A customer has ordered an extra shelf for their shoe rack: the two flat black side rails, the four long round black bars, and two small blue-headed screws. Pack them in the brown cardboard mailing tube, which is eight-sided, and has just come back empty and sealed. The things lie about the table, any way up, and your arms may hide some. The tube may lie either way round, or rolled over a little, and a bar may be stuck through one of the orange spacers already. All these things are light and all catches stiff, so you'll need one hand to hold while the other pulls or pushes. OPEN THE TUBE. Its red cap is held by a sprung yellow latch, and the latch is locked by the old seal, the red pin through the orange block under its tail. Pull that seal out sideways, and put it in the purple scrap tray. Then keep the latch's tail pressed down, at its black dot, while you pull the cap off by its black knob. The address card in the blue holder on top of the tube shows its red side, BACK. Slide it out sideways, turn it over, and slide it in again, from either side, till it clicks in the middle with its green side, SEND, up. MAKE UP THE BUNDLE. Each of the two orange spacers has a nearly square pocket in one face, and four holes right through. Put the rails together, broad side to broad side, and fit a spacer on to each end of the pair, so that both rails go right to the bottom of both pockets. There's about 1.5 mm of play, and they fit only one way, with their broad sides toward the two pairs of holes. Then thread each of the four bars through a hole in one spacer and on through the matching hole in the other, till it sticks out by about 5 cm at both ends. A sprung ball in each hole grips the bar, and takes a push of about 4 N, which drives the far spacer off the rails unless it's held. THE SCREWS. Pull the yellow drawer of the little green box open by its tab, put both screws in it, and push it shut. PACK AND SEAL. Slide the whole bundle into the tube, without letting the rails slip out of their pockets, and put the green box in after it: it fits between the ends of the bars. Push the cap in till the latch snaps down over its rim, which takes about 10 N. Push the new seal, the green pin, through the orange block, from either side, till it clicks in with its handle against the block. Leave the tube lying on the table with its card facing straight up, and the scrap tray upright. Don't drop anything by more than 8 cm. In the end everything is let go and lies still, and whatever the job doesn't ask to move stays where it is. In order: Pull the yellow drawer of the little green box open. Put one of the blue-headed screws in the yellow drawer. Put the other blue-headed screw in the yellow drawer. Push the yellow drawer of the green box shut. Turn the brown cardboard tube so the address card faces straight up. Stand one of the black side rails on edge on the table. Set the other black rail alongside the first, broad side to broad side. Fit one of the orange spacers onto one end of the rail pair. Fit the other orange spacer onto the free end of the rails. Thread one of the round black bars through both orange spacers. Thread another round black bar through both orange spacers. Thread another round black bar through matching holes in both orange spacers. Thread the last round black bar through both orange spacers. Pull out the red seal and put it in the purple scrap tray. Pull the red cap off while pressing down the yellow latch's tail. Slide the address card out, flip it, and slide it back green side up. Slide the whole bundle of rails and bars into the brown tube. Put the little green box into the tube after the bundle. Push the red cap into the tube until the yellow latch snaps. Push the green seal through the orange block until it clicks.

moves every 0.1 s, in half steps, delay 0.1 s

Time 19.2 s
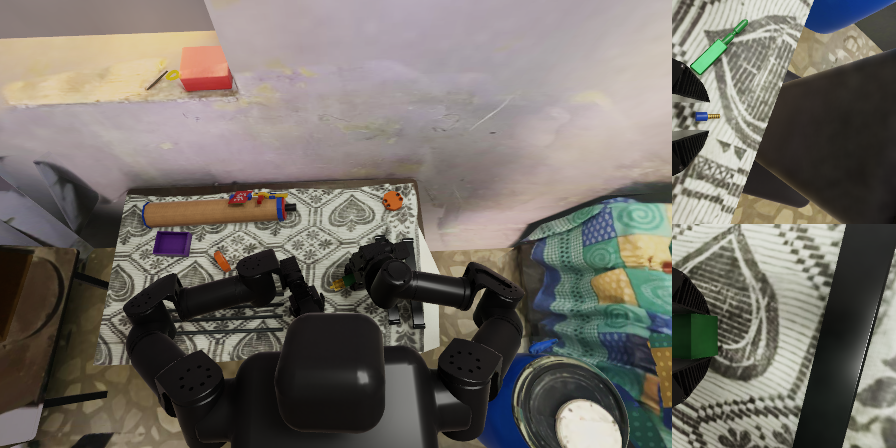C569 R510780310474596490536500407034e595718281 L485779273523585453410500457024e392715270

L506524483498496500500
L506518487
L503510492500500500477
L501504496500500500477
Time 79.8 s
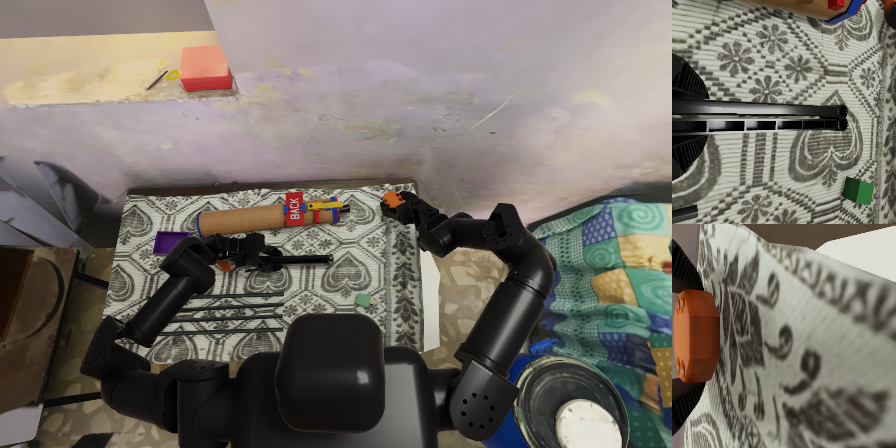C569 R545779383463567565413499451069e595669300 L454776324564577501502500400029e379713246

R485464480483518510490
R473470472478522513490
R471470472478524513490
R470474472478524515490
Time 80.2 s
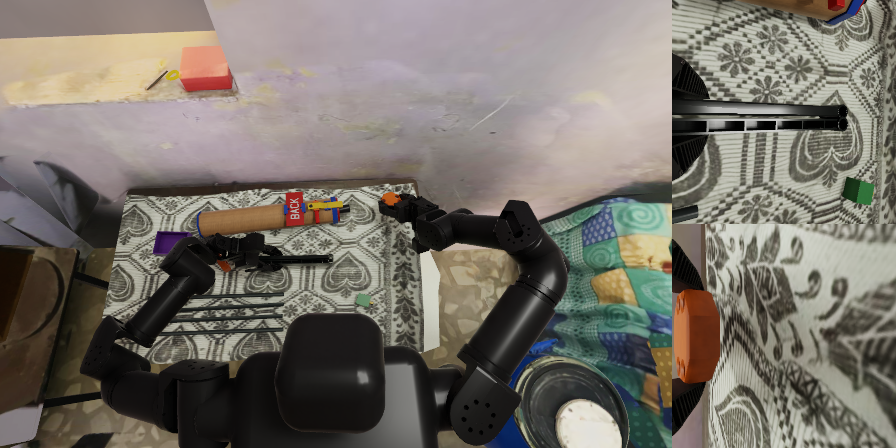C569 R541774377468574559407485468069e597663299 L454776324564577501502500400029e379713246

R470478470476524515490
R472486470476522515490
R470488472476522515490
R474494470476524513490
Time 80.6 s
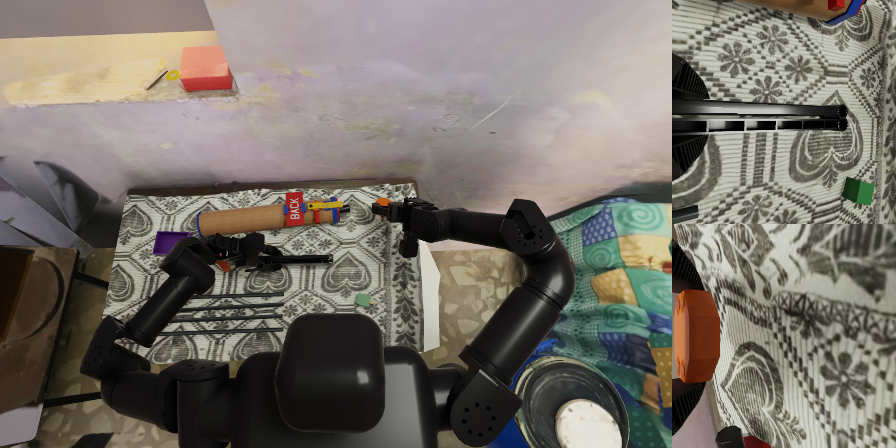C569 R536771371469581550405470489069e598661297 L454776324564577501502500400029e379713246

R472494470476524513490
R472498468476524515490
R472500466476524515490e511518495
R475502464474524515490e511520495
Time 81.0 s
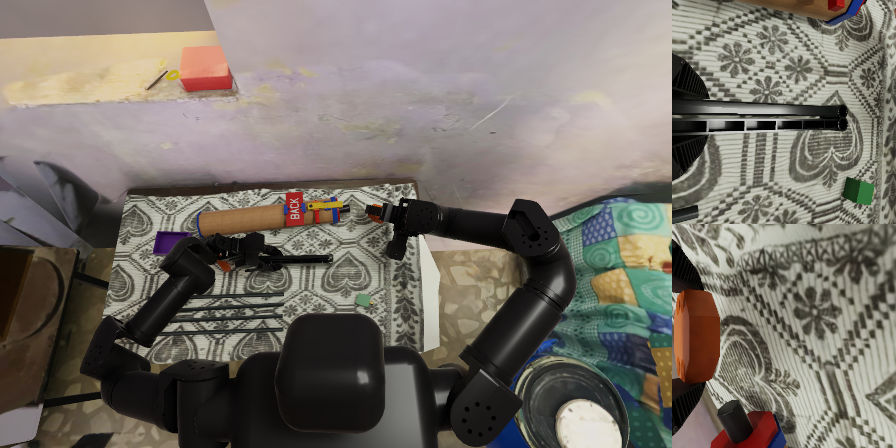C569 R531771365469585542408462510069e599661297 L454776324564577501502500400029e379713246

R470500466474524515490
R470500466476524515490
R472500466476524515490
R474502466474524513490
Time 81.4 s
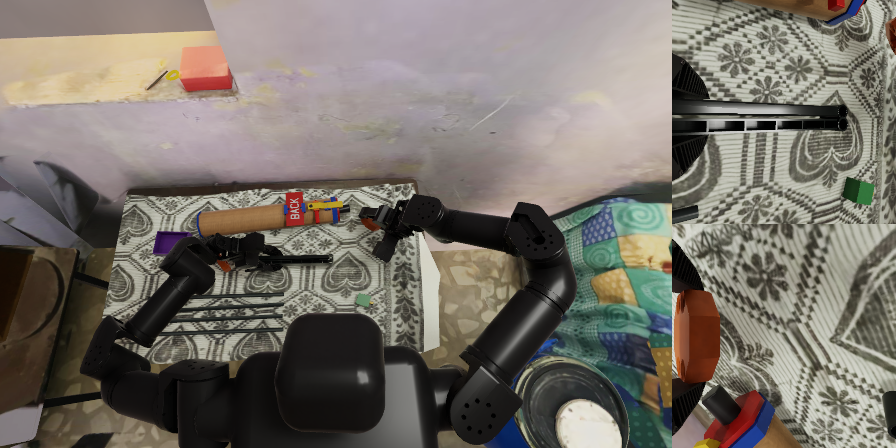C569 R525771357465589530418456537069e600665296 L454776324564577501502500400029e379713246

R474500468476524513490
R472500466476524515490
R475502464474524515490
R474502466474524515490
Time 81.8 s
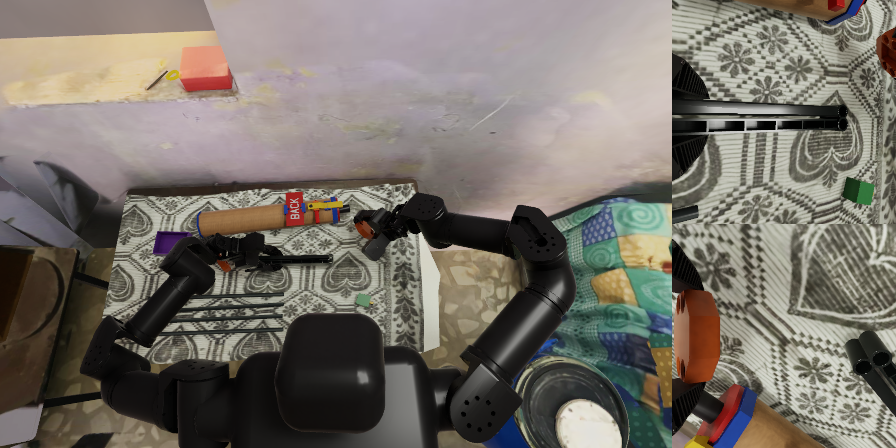C569 R520771351461590521430456557069e601667296 L454776324564577501502500400029e379713246

R474502466476524515490
R474502466476524513490
R472500466474524513490
R470498466474524515490e511530491
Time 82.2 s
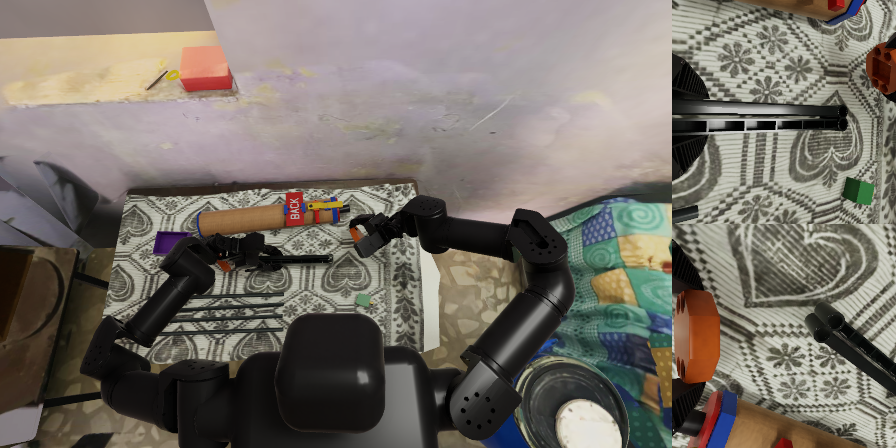C569 R514771344455588512447462576069e602670295 L454776324564577501502500400029e379713246

R472500466476524515490e513532490
R473504464474524515490
R470502466476524515490
R472506468476524515490
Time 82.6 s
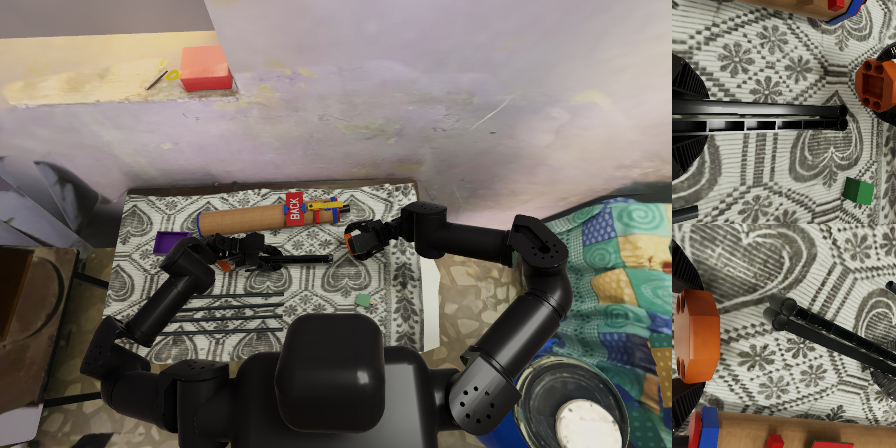C569 R509771337447585505466473590069e604675294 L454776324564577501502500400029e379713246

R473512464474524515490
R474518466474524515490
R476520467476524515490
R480520471480520511490
